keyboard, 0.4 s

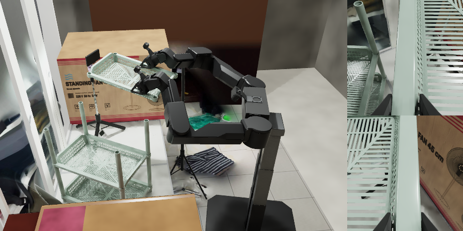R -178 851 1761, -78 53 32, 38 0 92, 26. L -203 862 1495, -79 53 32, 37 -1 93, 24. Base. Camera 1422, 0 56 83, 100 0 0

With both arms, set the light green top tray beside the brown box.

R> f2 x26 L> x24 B -2 -3 -0.6
